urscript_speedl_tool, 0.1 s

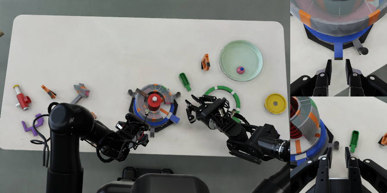R 179 1234 252, -46 65 60, 78 -2 63, 28. L -33 1256 137, 19 94 28, 83 0 -55, 27. Camera 1358, 0 98 21, 100 0 0

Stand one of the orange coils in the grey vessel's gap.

speedl(in_tool([0.015, 0.062, 0.016, -0.25, 0.05, 0.11]), a=5) # right
rq_move(174) # right
speedl(in_tool([0.000, 0.000, 0.000, 0.00, 0.00, 0.00]), a=5) # left
rq_move(178) # left
